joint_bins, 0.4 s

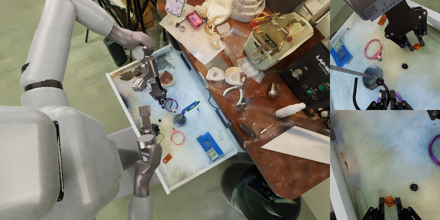R joints 10 16 -62 -109 -21 66 40, 221 104 42, 11 45 -89, 98 -21 1, 17. L joints -79 70 125 -94 -7 -41 -21, 311 184 101, 0 -79 -62, -78 39 -49, 5. Camera 244 -56 924, 8 23 -97, 94 -34 0

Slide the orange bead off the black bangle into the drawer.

125 113 130 142 73 133 178 0 128 128 128 128 128 128 128 0
